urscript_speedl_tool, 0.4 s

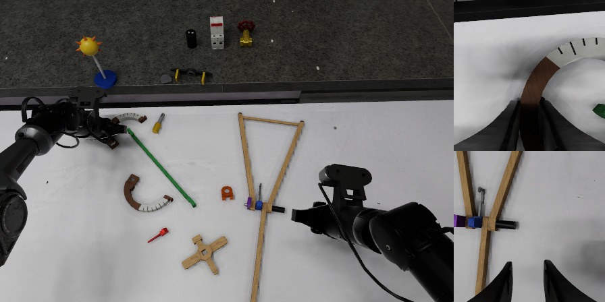R 177 585 177, -16 91 39, 98 19 -6, 21. L -319 692 441, 4 88 47, 100 -1 -6, 15. Camera 710, 0 88 48, 100 0 0

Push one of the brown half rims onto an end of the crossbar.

speedl(in_tool([0.000, 0.000, 0.000, 0.00, 0.00, 0.00]), a=5) # right
rq_move(200) # right
speedl(in_tool([0.003, 0.075, -0.122, -0.10, -0.03, 0.32]), a=5) # left
rq_move(255) # left
